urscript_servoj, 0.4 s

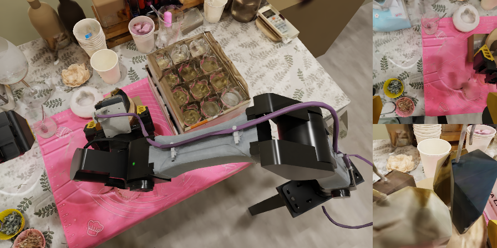R joints 66 126 90 -19 61 51, 335 124 105, 91 -11 -39, -11 -99 2, 91. L joints 12 78 97 -84 6 11, 272 313 291, 43 -1 -90, 0 -100 1, 93. Camera 30 89 685, 35 -16 -92, -42 -91 0
servoj([1.1500, 2.2011, 1.5742, -0.3355, 1.0683, 0.8851]) # right
rq_move(6) # right
servoj([0.2133, 1.3605, 1.6893, -1.4712, 0.0982, 0.1926]) # left
rq_move(0) # left

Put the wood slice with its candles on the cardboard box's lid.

servoj([1.1494, 2.2275, 1.5370, -0.2635, 1.1112, 0.9228]) # right
rq_move(42) # right
